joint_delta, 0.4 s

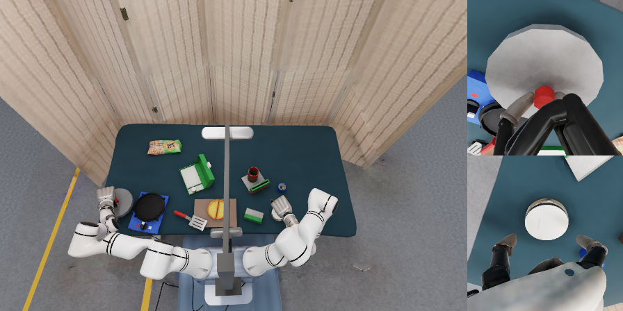R joints 47 -83 -36 -121 -53 101 -60, 264 -285 63, 14 -26 -96, 86 50 -1, 87, tips 13 76 141, 6 153 151, -8 78 94, -25 81 77, -43 76 77. L joints -19 -57 -10 -83 44 39 25, 347 574 85, 9 -29 -95, 94 34 -2, 25, tips 19 95 118, 44 116 141, 34 76 79, 51 74 70, 61 80 51. Camera -149 -3 1396, 49 -3 -87, -5 -100 1

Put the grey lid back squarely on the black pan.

R500500500500500500500504t500501500i500499500 L441692512224345575606475t500500500
